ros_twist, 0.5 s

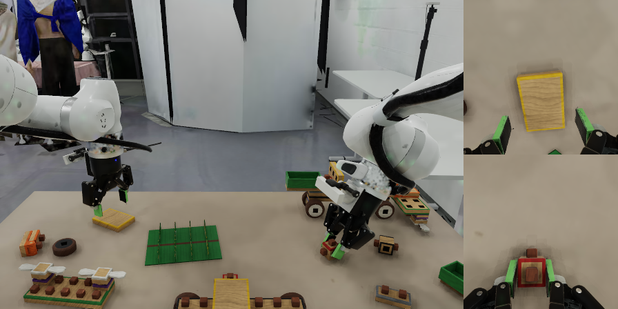R 561 -265 19, -17 47 -86, 94 34 0, 32. L 708 289 43, 0 0 -100, 87 -49 0, 81. Camera -138 -20 528, 93 -1 -36, -1 -100 0

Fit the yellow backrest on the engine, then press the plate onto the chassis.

right_twist: {linear: {x: -0.150, y: -0.076, z: 0.083}, angular: {x: -0.07, y: -0.01, z: -0.81}}
right_gripper: {position: 0.000}
left_twist: {linear: {x: 0.000, y: 0.000, z: 0.000}, angular: {x: 0.00, y: 0.00, z: 0.00}}
left_gripper: {position: 0.081}
